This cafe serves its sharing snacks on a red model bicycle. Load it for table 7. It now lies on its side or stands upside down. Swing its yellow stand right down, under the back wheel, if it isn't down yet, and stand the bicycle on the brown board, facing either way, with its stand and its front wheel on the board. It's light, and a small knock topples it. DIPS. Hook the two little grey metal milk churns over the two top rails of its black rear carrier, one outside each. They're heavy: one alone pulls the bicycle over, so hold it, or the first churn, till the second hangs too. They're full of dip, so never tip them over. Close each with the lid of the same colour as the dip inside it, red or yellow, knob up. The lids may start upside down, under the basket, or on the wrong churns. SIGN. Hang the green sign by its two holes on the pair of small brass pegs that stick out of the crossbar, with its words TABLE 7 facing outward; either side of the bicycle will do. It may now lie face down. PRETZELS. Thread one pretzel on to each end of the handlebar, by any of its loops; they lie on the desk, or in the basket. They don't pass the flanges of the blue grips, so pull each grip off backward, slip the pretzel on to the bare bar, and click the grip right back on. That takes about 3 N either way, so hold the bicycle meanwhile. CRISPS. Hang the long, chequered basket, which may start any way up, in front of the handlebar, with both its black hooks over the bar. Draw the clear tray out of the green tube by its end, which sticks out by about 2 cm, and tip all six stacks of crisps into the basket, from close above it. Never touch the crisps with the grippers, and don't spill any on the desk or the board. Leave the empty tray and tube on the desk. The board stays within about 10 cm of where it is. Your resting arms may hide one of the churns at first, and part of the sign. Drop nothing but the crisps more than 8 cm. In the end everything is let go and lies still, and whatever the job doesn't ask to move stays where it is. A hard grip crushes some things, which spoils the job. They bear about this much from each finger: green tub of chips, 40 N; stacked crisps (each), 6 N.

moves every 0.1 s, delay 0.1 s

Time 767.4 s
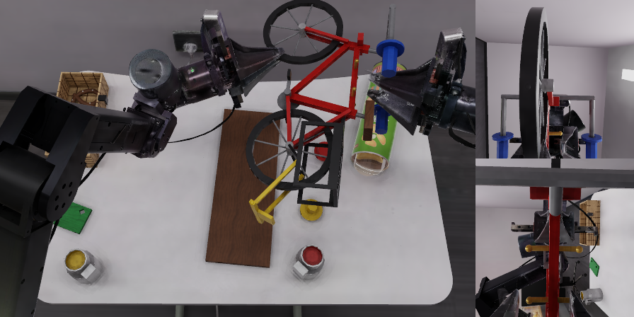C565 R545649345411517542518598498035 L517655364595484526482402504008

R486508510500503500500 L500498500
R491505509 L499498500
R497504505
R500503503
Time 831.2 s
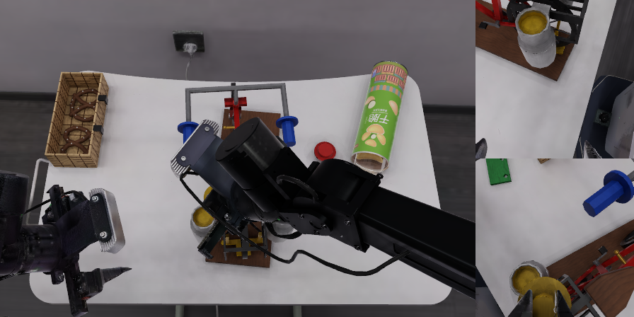C565 R491665311452580535558499581016 L460674295565573523532501405066

R485515497503503502490
R493511500503502501490
R497508502
R500503503
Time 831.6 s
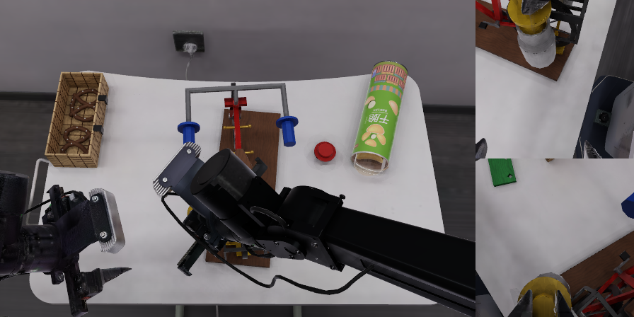C565 R486672309452579537560499580017 L460674295565573523532501405066

R500499503
R500497503
R500497503
R500498503
R500498503
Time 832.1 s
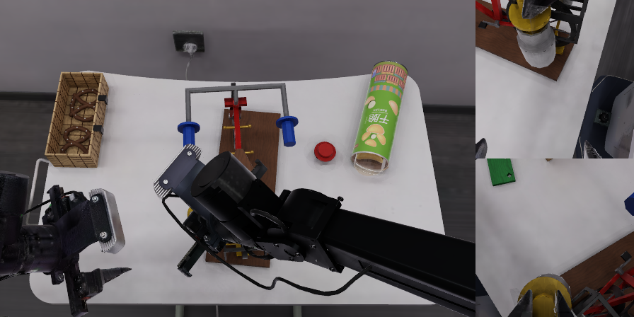C565 R486672309452579537560499580017 L460674295565573522532501405066

R500498502
R500498502
R500498502
R500498502
R500498502
R500498502
R500498501
R500498501
R500498502
R500498502
R500498501
R500498501
R500498501
R500498501
R500498501
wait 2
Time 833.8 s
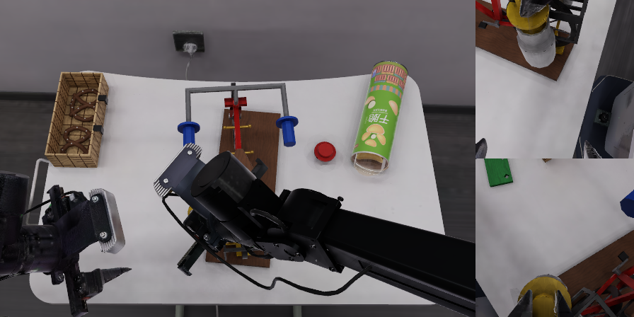C565 R486672309452579538560498580017 L460674295565573522532501405066

R500500500499500501490
R500502500
R500504499
R500506498
R501508498
R500508499
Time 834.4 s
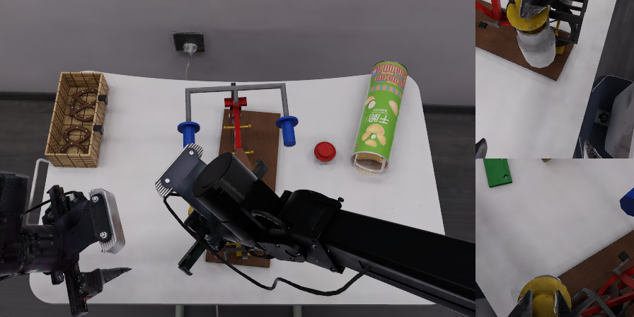C565 R486673309452579539561498579017 L460674295565573522532501405066

R500507499
R500507499
R500505499
R500504499
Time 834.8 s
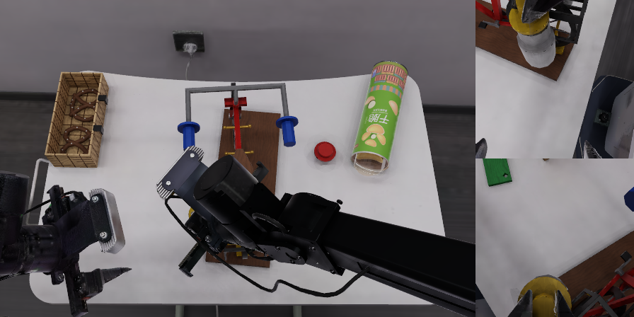C565 R486675309451578539561499579017 L460674295565573522532501405066

R500503499
R500503499
R500503499
R500503499
R500503499
R500503499
R500502499
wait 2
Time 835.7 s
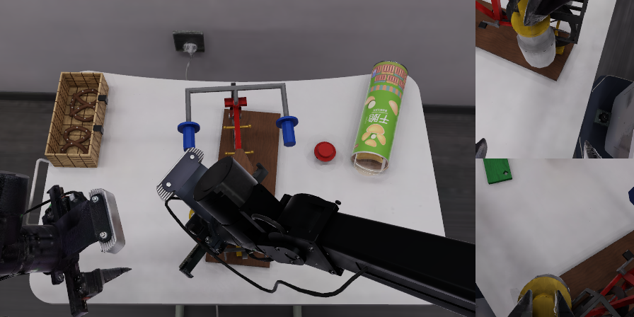C565 R486676309452579538561499580017 L460674295565573522532501405066

hold
R500500500499500500518
R500500500499500500518
R501500500499500500513
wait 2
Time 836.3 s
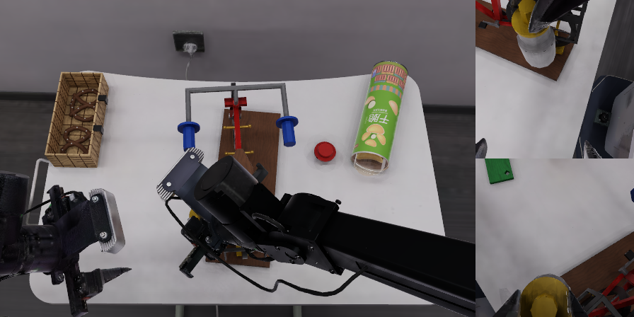C565 R486676309451579537560500580033 L460674295565573522532501405066

hold
hold
hold
hold
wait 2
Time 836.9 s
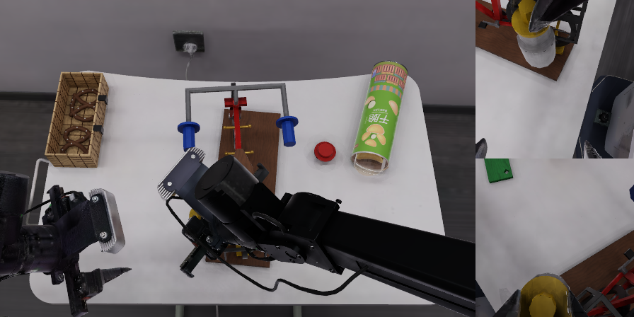C565 R486676309451579537561500580033 L460674295565573522532501405066

R503494497
R506489495
R513480494498504501500
R518475494496508501500
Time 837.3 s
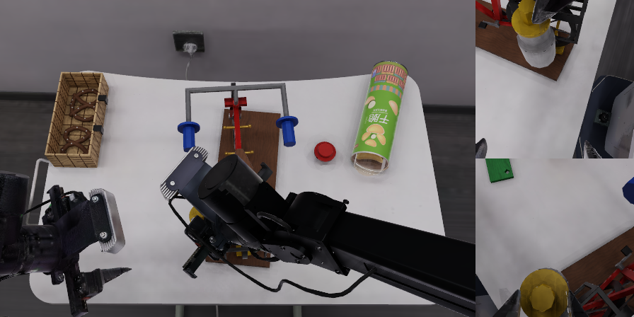C565 R488673308452579537561500579033 L460674295565573522532501405066

R524475504490520501506
R528478514484530501506
R533483521481536501508
R534486521481537501506
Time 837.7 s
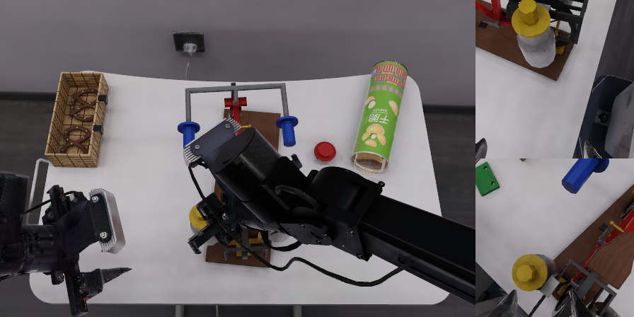C565 R496662311459583538580512559039 L460674295565573522532501405066

R535489523481537501507
R536490525481537502505
R537494527482537502507
R538497528483537501505
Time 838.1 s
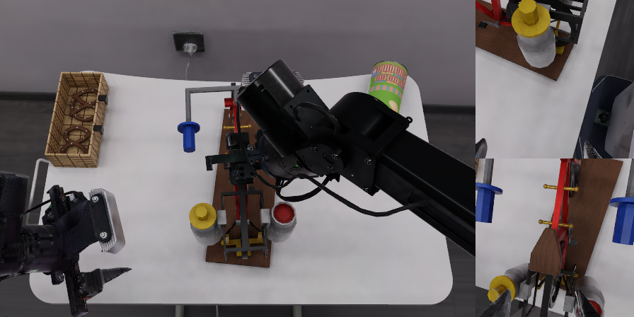C565 R508656322474590535596524512048 L460674295565573522532501405066

R542503532483537501507
R544507534484537501505
R546516535485538501507
R546522535486538501505
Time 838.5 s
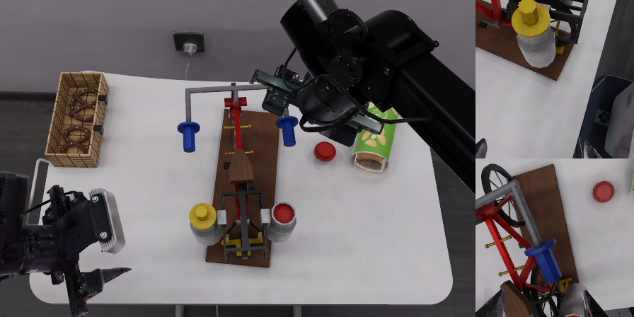C565 R524656337487596526589523460056 L460674295565573522532501405066

R538536528486537501505
R531548523487537501500
R518559513488534500500
R509564508491531500500
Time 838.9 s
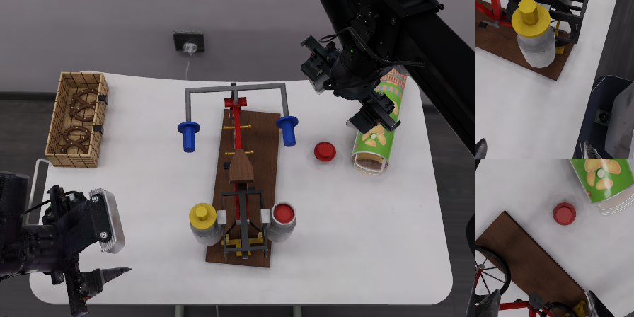C565 R538671348496599513559513420061 L460674295565573522532501405066

R504561504493527500500
R504555504494524499500
R503543504496519499500
R504536502496516499500
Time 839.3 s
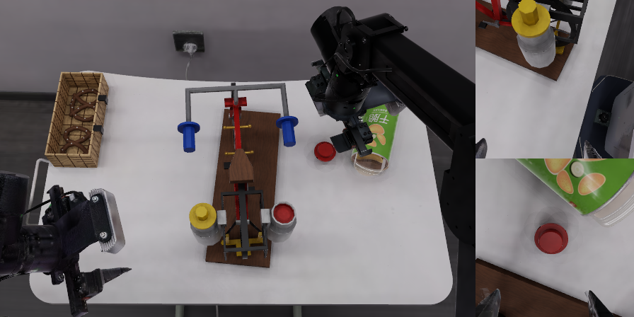C565 R539693349500600504530504405061 L460674295565573522532501405066

R503524501497511500500
R502516499498507500500
R501508498498503499500
R501504497
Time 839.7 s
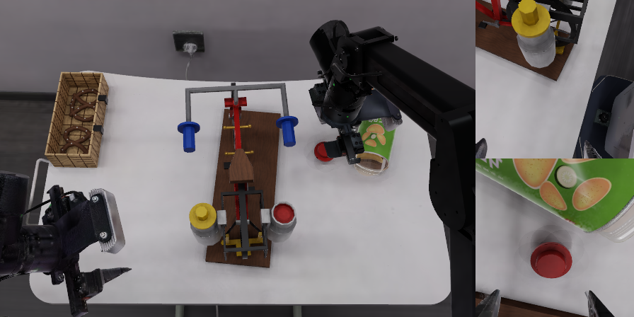C565 R540701351500600502517502402061 L460674295565573522532501405066

R502502496
R502502496
R502501496
R502501496
R502502496
R502501496
R502501496
R502502496
R502502496
R502501496
R502501496
R502502496
R502502496
R502501496
R502501496
R502501496
R502502496
R502501496
R502501497
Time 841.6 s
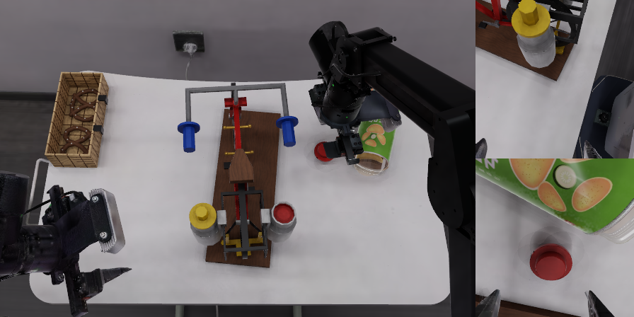C565 R540702351500600501517501401061 L460674295565573522532501405066

R502501497
R501501497
R501501498
R501501498
R501501498
R501501499
R501506499
R501511498
R501517498
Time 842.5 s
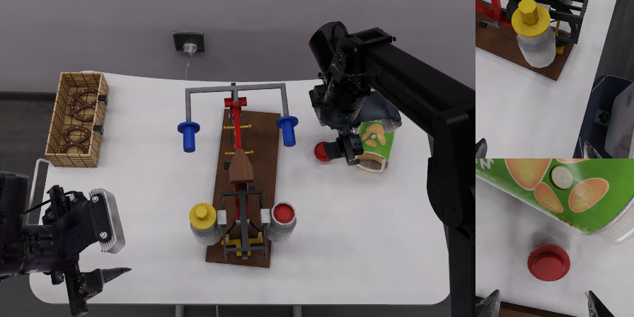C565 R540703350501600501517500401061 L460674295565573522532501405066

R501521499
R500522500
R500521500
R501516500
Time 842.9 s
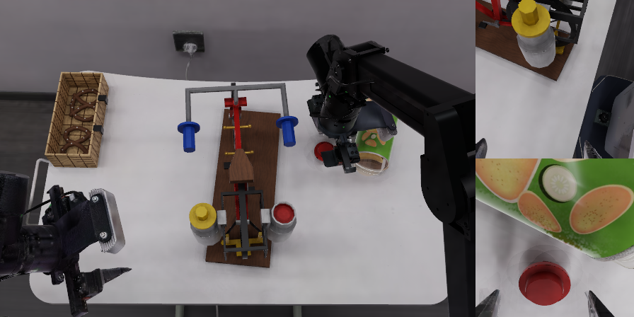C565 R540710350501600500517500401061 L460674295565573522532501405066

R500511500
R501506500
R501503500
R501502499
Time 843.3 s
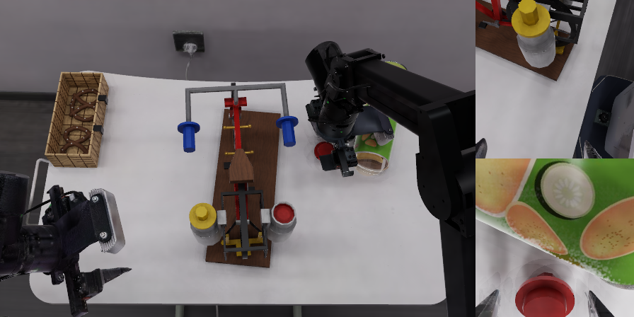C565 R540713350501600501517500401061 L460674295565573522532501405066

R501502499
R501502499
R501502499
R501502499
R501502499
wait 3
R500500500500500500460
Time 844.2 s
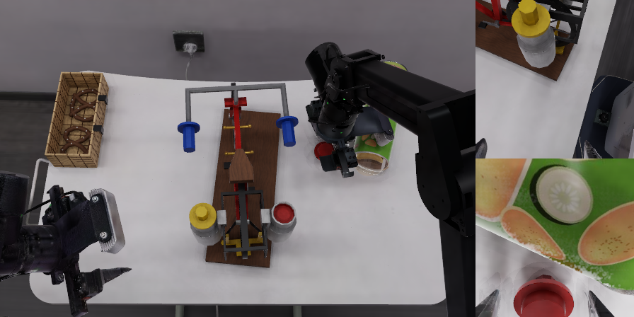C565 R540714350501600500517500401061 L460674295565573522532501405066

R500500500500500500460
R500500500500500500460
R500500500500500500462
R500500500500500500462
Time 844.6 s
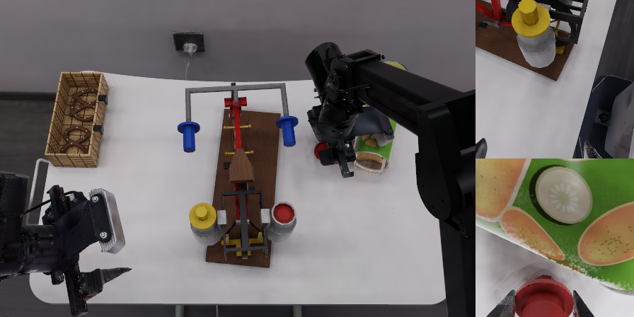C565 R540714350501600500517500401039 L460674295565573522532501405066

R500500500500500500462
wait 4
R500493499 L505496505496499499500
R500486499 L511491509492498498500
R500473499502498500490 L523479521481495494494
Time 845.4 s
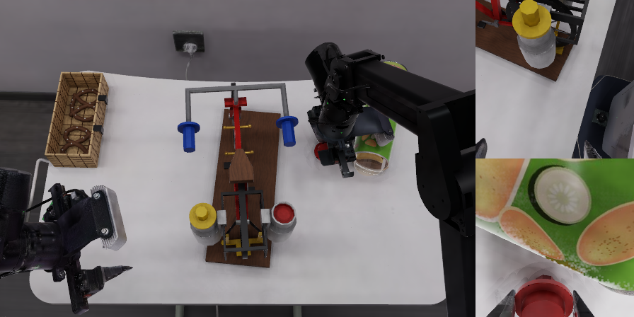C565 R540713349501600500517500401039 L461673296565573521532498405066

R498462501505496501490 L533470529471493491494
R495449500513487502490 L541463534464492489490
R494443497519478502490 L543460534460491488492
R491437498526472502490 L544459534458491488490
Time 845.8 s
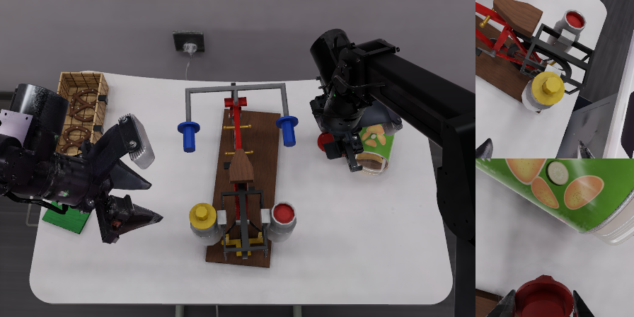C565 R539699348499600509526509404039 L474662310572569500537462415056

R489435501529470502490 L544458533457491488493
R486435500530470500490 L544457532457491488490
R484434499531471499490 L544456532457492488492
R482434496531472498490 L540458530459492489491
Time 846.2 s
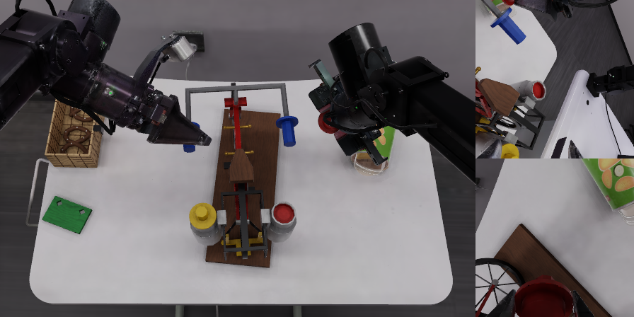C565 R536675346487590541556540428039 L491646326584550478535420451044

R481433496532473497490 L537461527462493490494
R480435495534475495490 L529467522468494491494
R480437494535477494490 L524473518474496493500
R480440494536479493490 L516481513482497495500
